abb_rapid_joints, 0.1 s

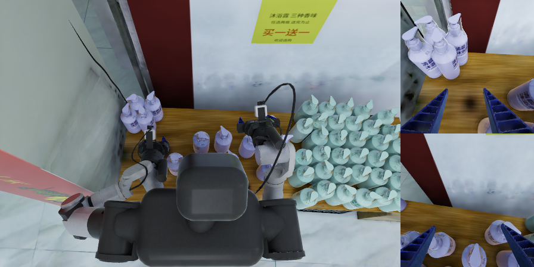R joints -11 -8 -7 -137 -15 88 -92, 438 -224 354, 79 12 -60, 15 -99 -1, 103. L joints -13 48 -47 -131 -15 74 18, 385 191 245, 79 3 -61, 3 -100 0, 57. Camera -40 3 1474, 34 -1 -94, -1 -100 0
T_ROB_R: MoveAbsJ [-10.8,-8.1,-6.9,-137.5,-15.0,87.7,-92.0], vmax, fine, tool0;
T_ROB_R: g_MoveTo 103.4;
T_ROB_L: MoveAbsJ [-12.8,48.0,-47.2,-130.9,-14.7,74.2,18.4], vmax, fine, tool0;
T_ROB_L: g_MoveTo 57.4;

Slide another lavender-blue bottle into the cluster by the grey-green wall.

T_ROB_L: MoveAbsJ [-8.0,55.3,-49.5,-136.0,-16.4,66.2,19.0], vmax, fine, tool0;
T_ROB_L: g_MoveTo 58.2;
